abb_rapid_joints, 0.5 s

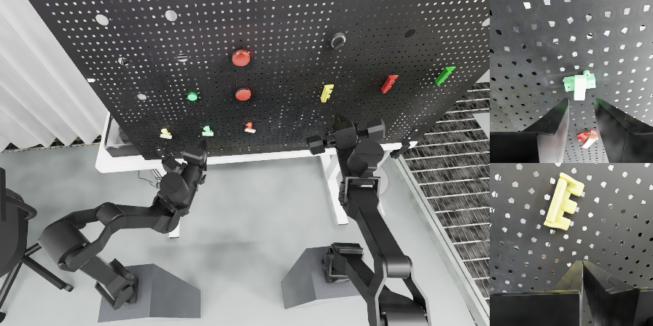R joints -8 56 26 32 -5 -22, 355 -333 262, 100 -4 3, -5 -92 38, 1. L joints -44 98 30 70 -24 -79, 358 49 173, 94 -35 3, -9 -15 99, 22. Camera -100 -49 836, 50 -2 -86, -9 -100 -2
T_ROB_R: MoveAbsJ [-7.8,56.3,26.0,32.3,-5.5,-22.0], vmax, fine, tool0;
T_ROB_R: g_MoveTo 0.8;
T_ROB_L: MoveAbsJ [-44.2,97.9,30.4,69.6,-23.8,-79.4], vmax, fine, tool0;
T_ROB_L: g_MoveTo 21.7;

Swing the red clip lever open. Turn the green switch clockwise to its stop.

T_ROB_R: MoveAbsJ [-33.4,62.8,40.8,23.8,-21.6,-2.3], vmax, fine, tool0;
T_ROB_R: g_MoveTo 0.0;
T_ROB_L: g_MoveTo 21.9;
